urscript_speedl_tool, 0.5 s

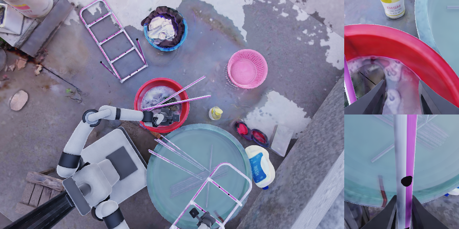R 223 1284 -543, 24 96 17, 58 -28 76, 16. L 14 1317 54, 60 80 2, -5 6 -100, 39. Camera 1664, 1 100 5, 100 -1 0

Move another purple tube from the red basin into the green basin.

speedl(in_tool([0.000, 0.000, 0.000, 0.00, 0.00, 0.00]), a=5) # right
rq_move(255) # right
speedl(in_tool([-0.019, -0.158, -0.003, 0.18, 0.25, -0.34]), a=5) # left
rq_move(142) # left
